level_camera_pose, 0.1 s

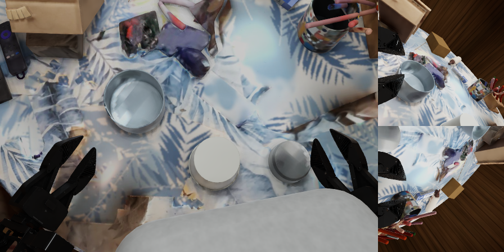R 261 731 139, -28 28 92, 60 -69 39, 33. L -200 740 126, 45 31 84, 49 69 -53, 33. Camera 894, 0 98 22, 100 0 0
R565683285472528592560431539033 L450685282545531584549569447033

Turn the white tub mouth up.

R563684284470526592556427539031 L454686281547529583546572448032
